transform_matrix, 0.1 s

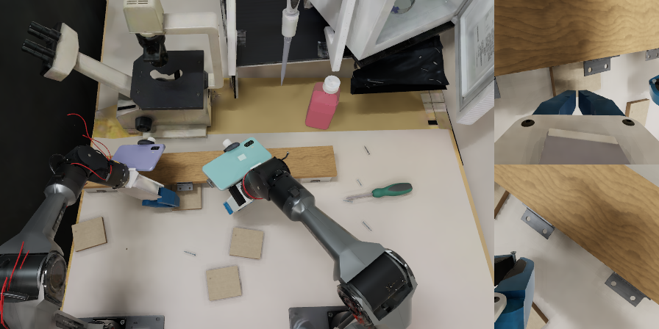R 294 -30 54, 16 25 -96, 58 -81 -11, 3. L 316 132 41, 3 -56 -83, -7 -83 55, 3. Camera 31 -43 973, 38 -2 -92, -4 -100 1
right matrix: 0.799 0.580 0.162 0.294 0.537 -0.807 0.246 -0.030 0.273 -0.109 -0.956 0.054; gripper: 0.003
left matrix: 0.997 -0.066 0.029 0.316 -0.039 -0.831 -0.555 0.132 0.061 0.553 -0.831 0.041; gripper: 0.003

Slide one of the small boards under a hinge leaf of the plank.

right matrix: 0.759 0.620 0.198 0.298 0.562 -0.778 0.280 0.003 0.328 -0.101 -0.939 0.060; gripper: 0.001
left matrix: 0.997 -0.077 0.031 0.314 -0.044 -0.805 -0.592 0.133 0.070 0.588 -0.806 0.042; gripper: 0.002
